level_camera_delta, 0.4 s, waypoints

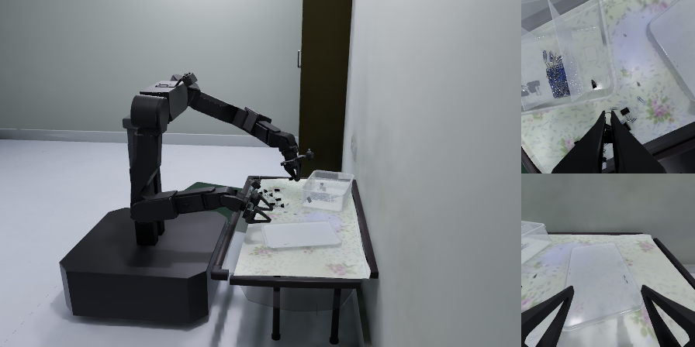R 31 723 1545, 92 37 -10, -10 -1 -99, 99. L 159 704 1866, 29 94 -18, -52 -1 -86, 9. Camera 828, 0 34 94, 100 0 0

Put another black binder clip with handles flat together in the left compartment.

R499503500 L588481654498486495494
